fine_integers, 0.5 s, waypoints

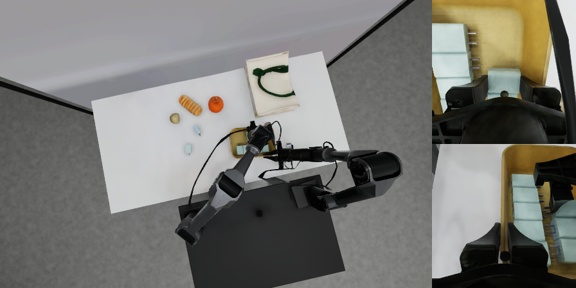R 230 -127 63, 12 78 -61, 99 -11 5, 8. L 351 -76 35, 10 -1 -100, 99 -11 10, 47. Camera 291 124 895, 6 -1 -100, -20 -98 -1
23015,-12743,6304,-17801,-16315,-9217,799,35123,-7575,3470,22806,20502,1045,4726

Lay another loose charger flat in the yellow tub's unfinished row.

23125,-12750,6317,-17830,-16265,-9176,212,34976,-7653,3304,22907,20476,1045,6226
